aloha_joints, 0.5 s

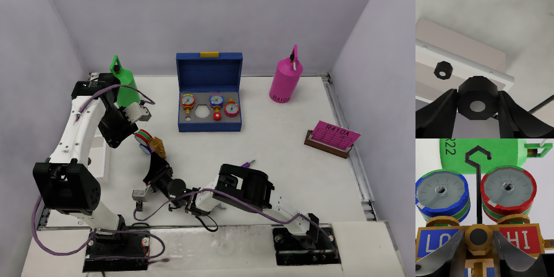R joints 73 137 68 70 28 -92, 269 201 86, 71 70 0, -1 1 100, 22. L joints -5 92 91 -83 2 56, 287 315 187, 11 -5 -99, -85 -52 -7, 32. Camera -173 20 939, 52 -1 -85, -2 -100 0
[-0.080, 1.611, 1.587, -1.446, 0.036, 0.978, 0.34, 1.272, 2.396, 1.190, 1.228, 0.496, -1.605, 0.24]

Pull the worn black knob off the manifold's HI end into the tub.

[0.348, 1.628, 1.359, -1.280, -0.021, 1.855, 0.00, 1.272, 2.396, 1.190, 1.228, 0.496, -1.605, 0.00]
